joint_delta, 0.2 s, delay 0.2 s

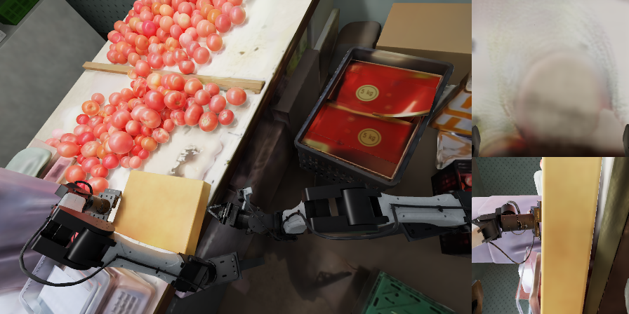R joints 79 152 84 69 18 90, 175 268 44, 49 87 2, 0 2 -100, 98. L joints 48 123 92 -41 -7 -19, 305 712 37, 11 31 -94, 93 -37 -1, 98. Camera -7 7 728, 45 19 -87, -20 -93 -31

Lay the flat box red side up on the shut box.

R493528565442485499500 L458416374525496441500
